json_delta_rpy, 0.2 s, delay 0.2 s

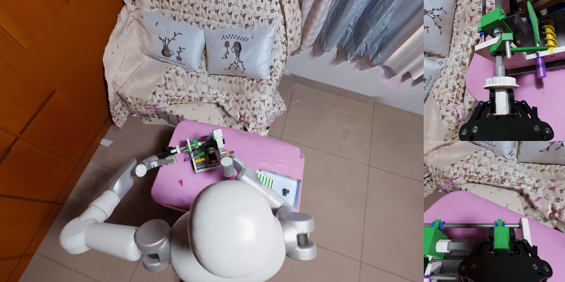R 514 1 158, 85 18 -50, 20 -98 -1, 22. L 458 235 137, 54 -62 -57, -80 -16 -58, 19. Camera 46 33 1262, 37 -1 -93, -7 -100 -2

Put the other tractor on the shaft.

{"right": {"grip": 0.00}, "left": {"position": {"x": 0.7, "y": -5.0, "z": 0.0}, "grip": 0.00}}
